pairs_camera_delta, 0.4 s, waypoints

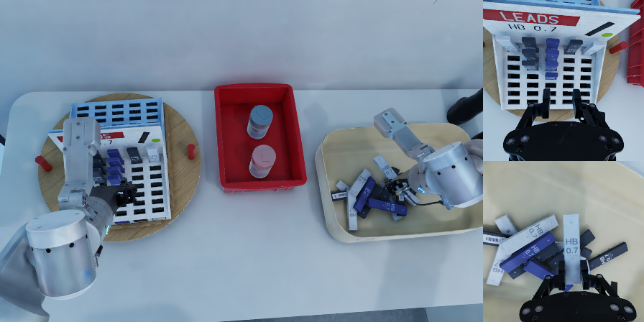R 330 41 860, 4 7 100, 86 -50 1, 19. L -218 43 691, -9 -24 97, 99 -11 6, 28. Camera 868, 10 -35 -93

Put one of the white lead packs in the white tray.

R: position x=-9 y=-10 z=-41 rotation rx=+11.4 ry=-1.6 rz=-5.2 grip=-14 | L: position x=+42 y=+12 z=-20 rotation rx=+3.8 ry=+7.1 rz=-2.6 grip=+8
